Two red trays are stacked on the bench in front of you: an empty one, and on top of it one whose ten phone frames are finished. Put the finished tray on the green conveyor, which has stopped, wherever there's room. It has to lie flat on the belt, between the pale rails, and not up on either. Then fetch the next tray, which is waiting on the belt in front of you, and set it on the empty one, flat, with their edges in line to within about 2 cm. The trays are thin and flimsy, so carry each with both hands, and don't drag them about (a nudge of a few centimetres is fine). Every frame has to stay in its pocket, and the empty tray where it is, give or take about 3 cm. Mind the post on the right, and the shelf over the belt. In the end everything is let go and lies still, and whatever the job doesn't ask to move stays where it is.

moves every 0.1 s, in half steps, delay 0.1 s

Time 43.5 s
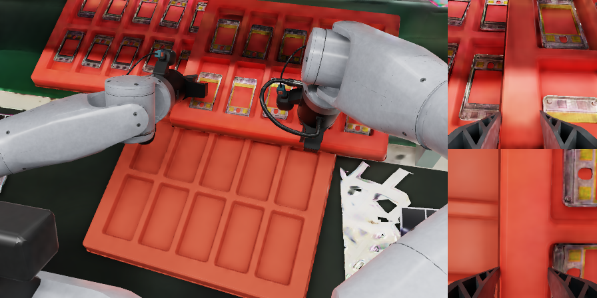C563 R512696355489599510523493597032e549593288 L453695393520568570597495477027e369635316

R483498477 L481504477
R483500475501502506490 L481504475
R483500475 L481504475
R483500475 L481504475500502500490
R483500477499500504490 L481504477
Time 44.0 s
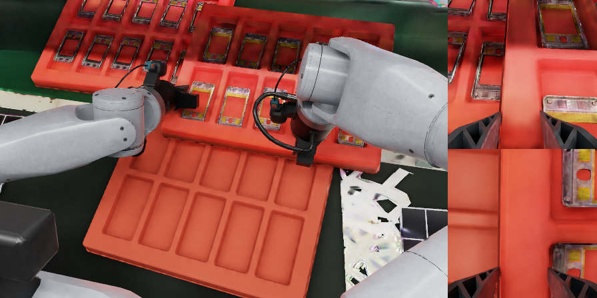C563 R507696349487598511524493597032e552594284 L449695387521568570597495476027e364635313

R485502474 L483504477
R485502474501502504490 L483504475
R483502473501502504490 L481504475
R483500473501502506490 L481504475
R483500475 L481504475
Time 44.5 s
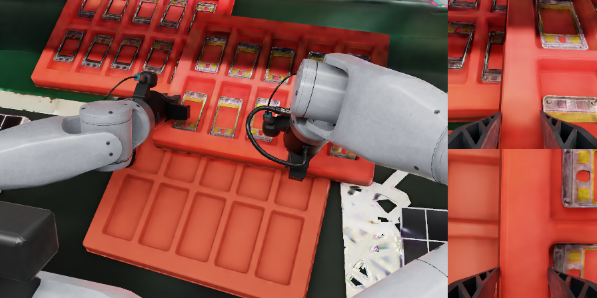C563 R503696343484598512524493597032e554594281 L446695381522568570597495475027e359634310

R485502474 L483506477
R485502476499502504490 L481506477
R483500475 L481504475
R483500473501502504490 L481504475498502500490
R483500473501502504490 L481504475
